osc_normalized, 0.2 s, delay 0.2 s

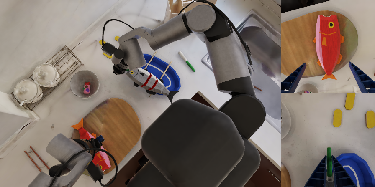R 447 -150 233, 25 6 -97, 24 -97 0, 11. L 264 201 298, 0 0 -100, 19 98 0, 99. Camera 141 30 1240, 15 -15 -98, -70 -71 0

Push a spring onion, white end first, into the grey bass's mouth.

[-0.016, -0.001, 0.000, 0.000, 0.000, 0.000, 0.91, 0.000, 0.000, 0.000, 0.000, 0.000, 0.000, -0.96]
